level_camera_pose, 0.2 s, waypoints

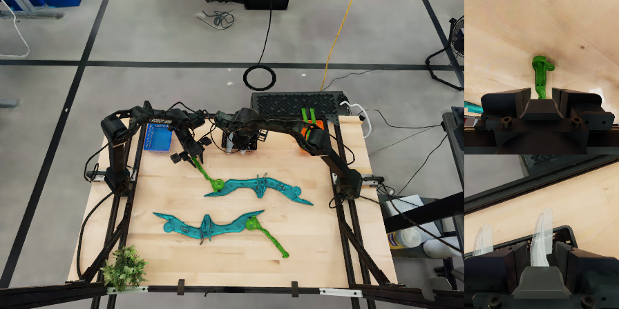R 78 964 564, 19 86 47, 93 -1 -36, 32. L -142 1010 418, 34 76 -55, 83 3 56, 29. Camera 1035, 1 91 42, 100 -1 0
R519741391519586547593499464032 L465752354534576445583503556029

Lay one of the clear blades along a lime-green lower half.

R520742391519586547594499465029 L463749357534576445583503556030
